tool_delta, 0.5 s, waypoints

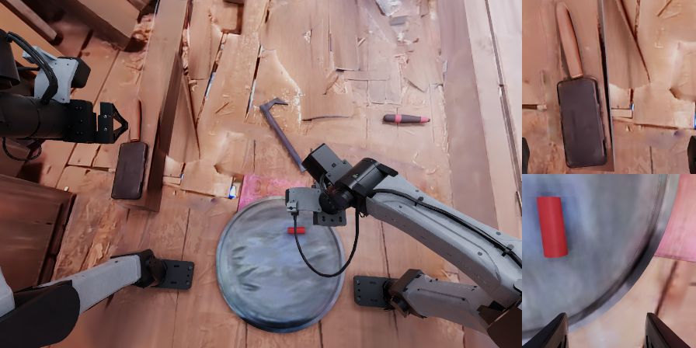R 126 635 123, -13 99 -2, 3 2 100, 48. L -328 402 249, 4 89 46, 100 0 -9, 98. Camera 714, -3 94 33, 100 3 0

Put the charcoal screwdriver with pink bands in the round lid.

R453551483500503495505 L500500500500500500500
